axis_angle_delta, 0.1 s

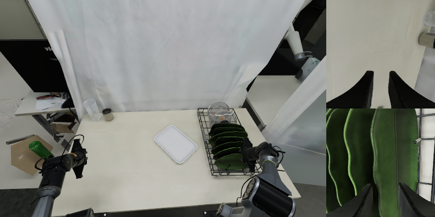R 273 -463 171, 40 -8 -91, -91 2 -41, 32. L 243 346 237, 57 11 -82, 80 14 58, 19. Camera -98 -7 913, 70 -3 -72, -2 -100 3

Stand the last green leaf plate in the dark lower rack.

right position: -0.1 0.0 1.0; rotation: -0.35 0.50 0.79 1.0; gripper: 3.3
left position: 0.0 0.0 0.0; gripper: 1.9
